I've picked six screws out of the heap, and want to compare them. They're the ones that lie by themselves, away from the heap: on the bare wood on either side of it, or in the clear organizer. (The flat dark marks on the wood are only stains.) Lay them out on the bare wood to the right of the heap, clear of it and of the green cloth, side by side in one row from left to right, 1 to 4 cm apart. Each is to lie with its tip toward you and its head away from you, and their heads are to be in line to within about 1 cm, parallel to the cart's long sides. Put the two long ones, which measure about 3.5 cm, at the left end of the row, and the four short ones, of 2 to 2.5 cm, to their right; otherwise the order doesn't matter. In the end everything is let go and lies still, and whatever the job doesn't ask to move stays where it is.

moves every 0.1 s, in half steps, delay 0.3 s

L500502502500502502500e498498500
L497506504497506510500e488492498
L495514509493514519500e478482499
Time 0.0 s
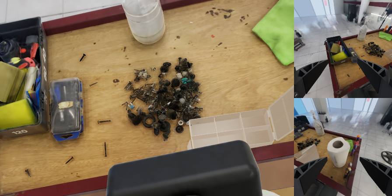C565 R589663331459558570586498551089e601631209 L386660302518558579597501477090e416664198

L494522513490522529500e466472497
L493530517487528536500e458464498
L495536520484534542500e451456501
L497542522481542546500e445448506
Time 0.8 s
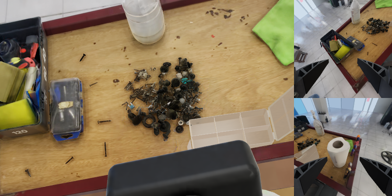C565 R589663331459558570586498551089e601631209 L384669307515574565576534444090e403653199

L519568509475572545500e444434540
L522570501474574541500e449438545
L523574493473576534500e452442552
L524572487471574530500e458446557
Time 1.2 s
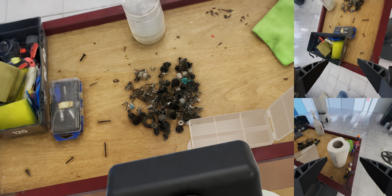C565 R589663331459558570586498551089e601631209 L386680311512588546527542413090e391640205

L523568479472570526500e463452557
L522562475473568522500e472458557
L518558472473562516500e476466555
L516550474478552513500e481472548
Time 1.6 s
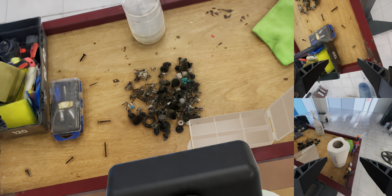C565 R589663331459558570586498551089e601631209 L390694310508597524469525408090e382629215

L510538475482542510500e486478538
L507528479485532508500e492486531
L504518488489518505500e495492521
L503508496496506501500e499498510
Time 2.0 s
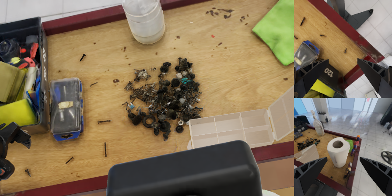C565 R589663331459558570586498551089e601631209 L394705305502600506432506427090e378623224

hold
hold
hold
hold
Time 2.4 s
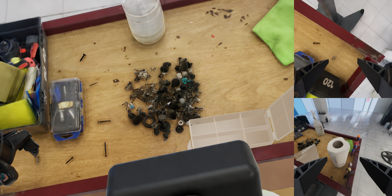C565 R589663331459558570586498551089e601631209 L395708302500600500424500435090e377621228

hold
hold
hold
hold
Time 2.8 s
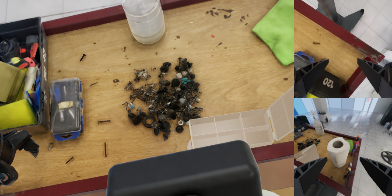C565 R589663331459558570586498551089e601631209 L395708302500600500424500435090e377621228

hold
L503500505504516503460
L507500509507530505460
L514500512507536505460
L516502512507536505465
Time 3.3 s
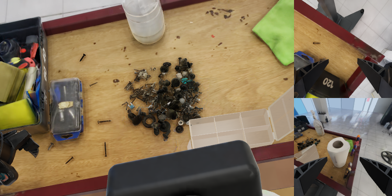C565 R589663331459558570586498551089e601631209 L394708303499600500423500437084e377621228

L518504515507536505477
L518504513507536505491
L518504513505536505500
L518504513505536505500
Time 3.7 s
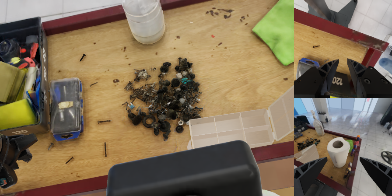C565 R589663331459558570586498551089e601631209 L396708306495600507410499457029e377622228

L518506515507538505500
L518506515508536503500
L513504506504520503500
L511504506502518502500
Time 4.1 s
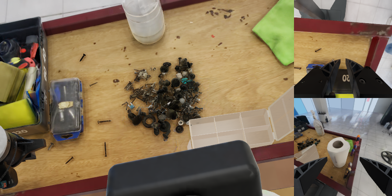C565 R589663331459558570586498551089e601631209 L399708309493599514402496483024e377621228

L512506512504526503500
L511506510504522503500
L511504508504520503500
L513504508504522503500
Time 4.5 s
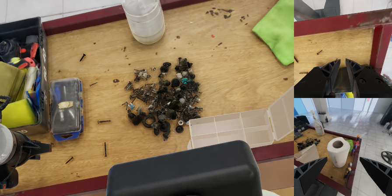C565 R589663331459558570586498551089e601631209 L401709311494598519400494501024e377621228

L513506506504520503500
L510504503502516502500
L510504501500514502500
L510504503502514502500
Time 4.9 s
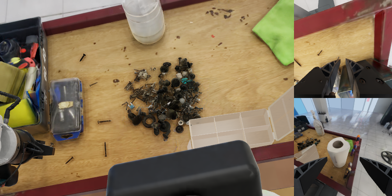C565 R589663331459558570586498551089e601631209 L402710314495597523402491515024e377621229

L510506503502514500500
L510506501500512500500
L506506501500510502500
L506504503502510502500
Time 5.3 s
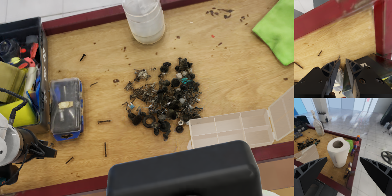C565 R589663331459558570586498551089e601631209 L404711315495597526404488525024e377621230

L504504501500508500500
L506504501500506500500
L504504503502506500500
L506504501502508500500
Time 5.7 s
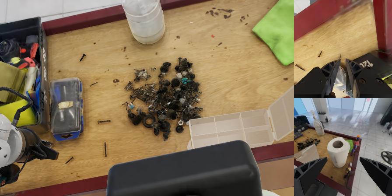C565 R589663331459558570586498551089e601631209 L405711316496596527406487532024e376621230

L506504499500508500500
L506504501500508500500
L506504503500508500500
L506504503500508502500
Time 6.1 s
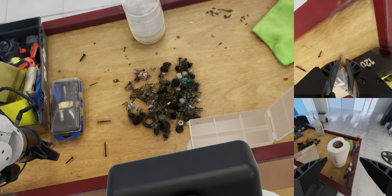C565 R589663331459558570586498551089e601631209 L405712317497596529408486537024e376621230

L504504503502508502500
L506504501502510500500
L504504499
L503502496
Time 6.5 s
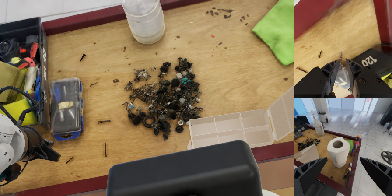C565 R589663331459558570586498551089e601631209 L406712318497595530411484542024e376620231

hold
hold
hold
hold
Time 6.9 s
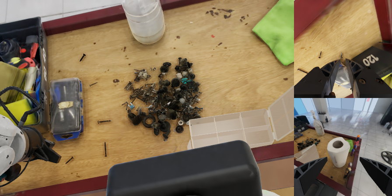C565 R589663331459558570586498551089e601631209 L407713318498595530412484545024e376620231

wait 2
L498508500498500500494
L498514500498502500494
L498522500500502500490
L498528498500500500493
L496522497
L498516498
L498512500
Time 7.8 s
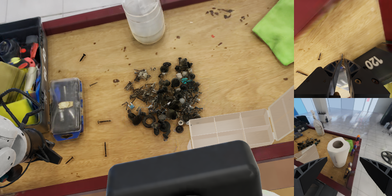C565 R589663331459558570586498551089e601631209 L407715318499595531412485545015e376620232

L498510498
L498506500
L500504500
hold
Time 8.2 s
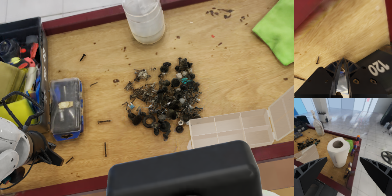C565 R589663331459558570586498551089e601631209 L407718318499595530412485545013e376619234

L498504500
L498504498
L498504498498500500495
L498504498498500500495
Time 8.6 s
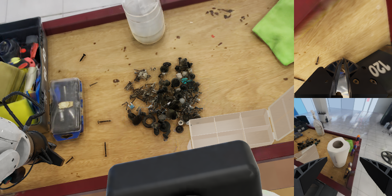C565 R589663331459558570586498551089e601631209 L407719318499595530412484545013e376619235

L498504498500500502494
L498504498500500500495
L501502496
L501502496
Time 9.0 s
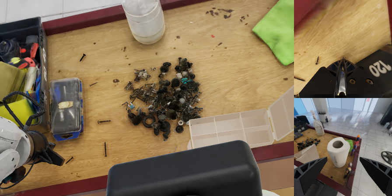C565 R589663331459558570586498551089e601631209 L407719318499595530412484545005e376619235

L501502496
L501502496498500500504
L500490498
L500478498
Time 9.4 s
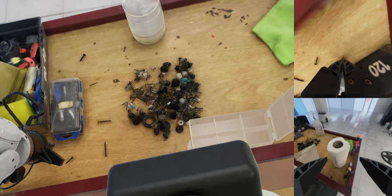C565 R589663331459558570586498551089e601631209 L406719319499595531412484546004e376619234

L502468502
L501468508
L501468508
L501466508
L501462508
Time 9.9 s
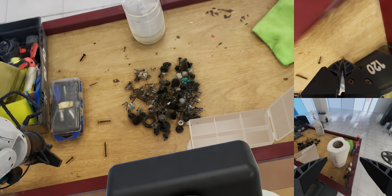C565 R589663331459558570586498551089e601631209 L406716317499596528412485546004e376620232

L501466508
L501480508
L501490506
L501494506
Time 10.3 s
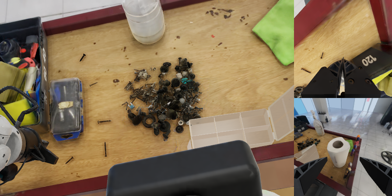C565 R589663331459558570586498551089e601631209 L406710317499596528412485546004e377621230

L501494506
L501494506
L501494506
L501496504
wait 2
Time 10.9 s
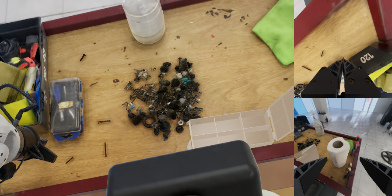C565 R589663331459558570586498551089e601631209 L406709317499596529412485546004e377621229

hold
L517498507500504498500e498494514
L568492520497512490500e491480549
L630488527495524479500e489470591
L673490521490530470500e496474615
L673490507488528470500e504482612
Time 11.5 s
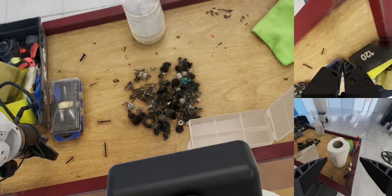C565 R589663331459558570586498551089e601631209 L410708319501596530413487547004e376620232

L624494497491520480500e507494580
L553502494495508493500e505500535
L513504496
hold
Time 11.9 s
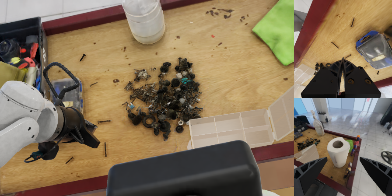C565 R589663331459558570586498551089e601631209 L441704323524594522422506562004e376616250

hold
hold
L502502502e500500502
L510502512500498498500e502498514
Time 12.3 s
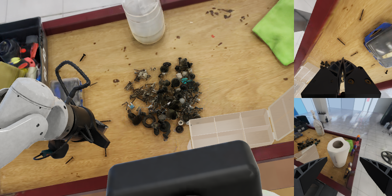C565 R589663331459558570586498551089e601631209 L445705322526594520423508563004e376616254

L521500525501498496500e506494531
L531500539501496494500e511492548
L541502550501494494500e517490563
L550502558501492494500e525488576
L559502565501490494500e534484586
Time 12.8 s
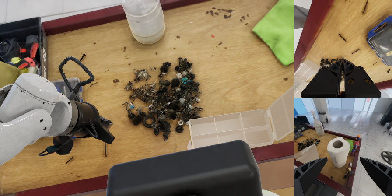C565 R589663331459558570586498551089e601631209 L448705325529594521422510562004e377615259

L565504570501486494500e545482593
L572504573501484496500e557482599
L578504574498482498500e570482601
L585506573498480500500e583482599
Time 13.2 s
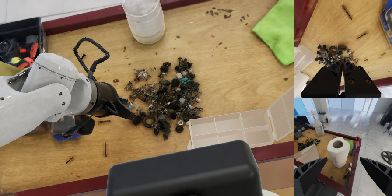C565 R589663331459558570586498551089e601631209 L459705338532592524418514556004e383613274

L587508569500476502500e594482594
L589508559497474504500e603484585
L590508547497474508500e610484576
L590510537497472510500e618486565
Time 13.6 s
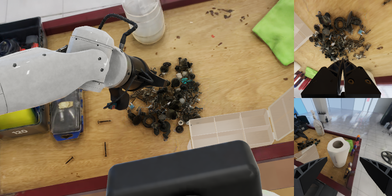C565 R589663331459558570586498551089e601631209 L475705353530591528411517541004e397609293

L590510521497472510500e620488553
L585510510497474510500e617490541
L581510497496476512500e615492529
L575510486494476511500e612494520
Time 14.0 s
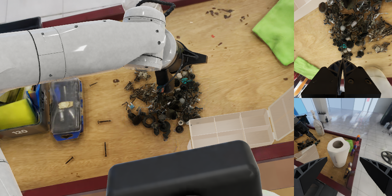C565 R589663331459558570586498551089e601631209 L493707361520593531403514520004e419606308

L568508475494478511500e602496510
L559506472496480512500e591498503
L551506469497482510500e577498499
L540504471497486508500e561500495
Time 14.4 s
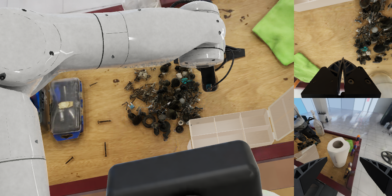C565 R589663331459558570586498551089e601631209 L508709360507595529400508500004e441605313

L527502478497492506500e545500494
L516502488497496504500e527498496
L504500501e512500498
L499498504
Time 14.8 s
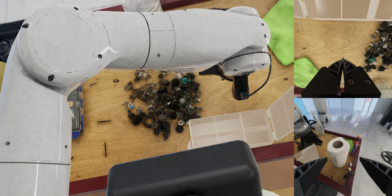C565 R589663331459558570586498551089e601631209 L518711353498597526401501487004e455605313

L497498504
hold
hold
hold
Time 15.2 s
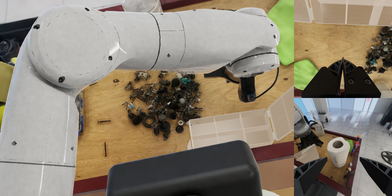C565 R589663331459558570586498551089e601631209 L519711352497597525401500486004e458605313

L498512502
L498524500
L500532498
L501532496e521504497
L500528498e521498495
L498518502
L500512502
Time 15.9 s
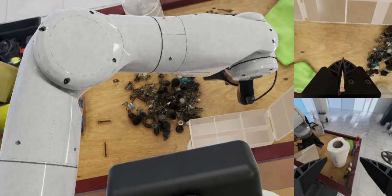C565 R589663331459558570586498551089e601631209 L519715352496597525401500486004e459607313

L502508500
L502506500
L502504500500500500514e510492497
L500502500500500500510e510492497
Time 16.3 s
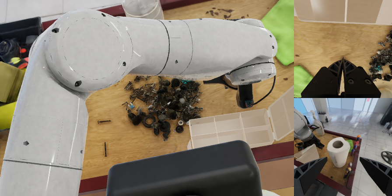C565 R589663331459558570586498551089e601631209 L519718352496597525401500486004e461607313

L500500502500500500506
hold
hold
hold
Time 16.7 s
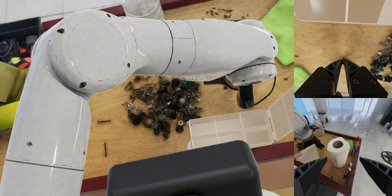C565 R589663331459558570586498551089e601631209 L519719352496597525401500486013e463606312

L500488500500500500510
L502476500500500500510
L500468500500500500506
L500468500
L500468500
L500468500
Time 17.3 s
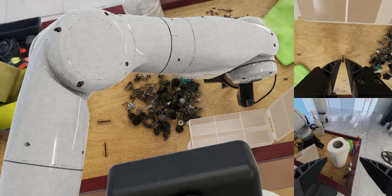C565 R589663331459558570586498551089e601631209 L519716352496597525401500486022e462605312

L500472500
L500484500502454488500
L498494500503408476500
L499504494500440484500
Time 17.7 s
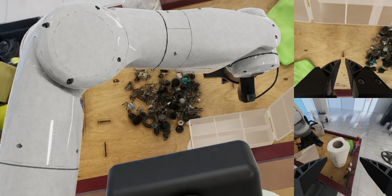C565 R589663331459558570586498551089e601631209 L519710352496597525401500486022e461601312

L501506492499486494500e500498500
L503502496e507492497
hold
hold
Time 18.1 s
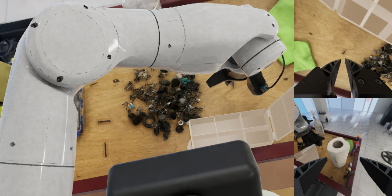C565 R589663331459558570586498551089e601631209 L519709352496597525415510448022e458603312

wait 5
L489498507498494500500e494500501
L456498522496480497500e471498504
L411496546497460493500e441496506
L366494564495440491500e409494503
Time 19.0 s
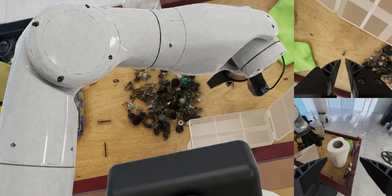C565 R589663331459558570586498551089e601631209 L519709352497597525415511448022e457602312

L329494562493428489500e387496498
L305496553492418487500e372498488
L291502533490412486500e366500475
L290506512488412486500e368504463
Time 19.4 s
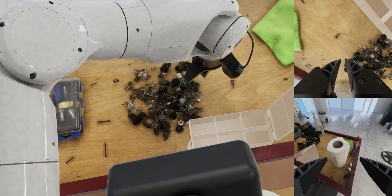C565 R589663331459558570586498551089e601631209 L500708360494598520436512424022e445601312

L301510490488416486500e375508454
L322512474490422488500e388510448
L353512465489436490500e408510448
L392510464491452491500e434508456
